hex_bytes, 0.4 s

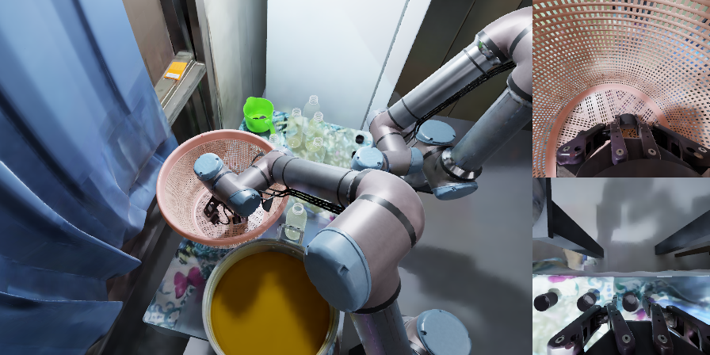R 269 1014 522, 0 100 0, -29 0 -96, 50. L -80 999 507, 24 97 3, 13 0 -99, 31. Camera 1036, 0 84 55, 100 0 0

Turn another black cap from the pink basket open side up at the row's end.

7447954AB73B8D07576DC8B97E14668BD8796ABFFF
